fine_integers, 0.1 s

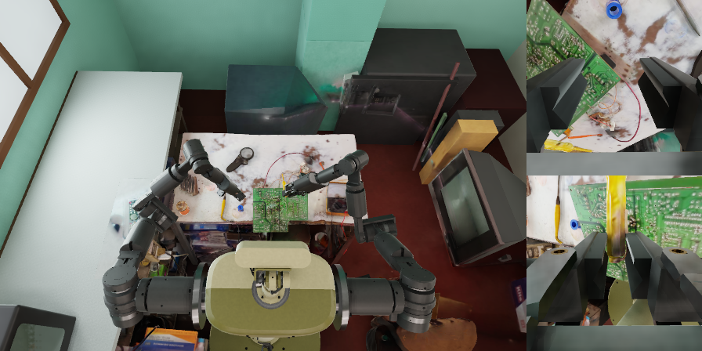R 446 -85 186, 12 50 -86, 9 -87 -49, 14. L 449 122 194, 22 -27 -94, 77 64 -1, 42. Camera -141 26 1375, 49 -1 -87, 1 -100 1
44580,-8459,18632,-26150,-753,-1955,1364,44927,12197,19354,11914,25492,-2221,4152

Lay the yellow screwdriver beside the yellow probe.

43311,-3935,20390,-25446,495,-1636,637,44861,12340,19091,11897,25536,-2181,4258
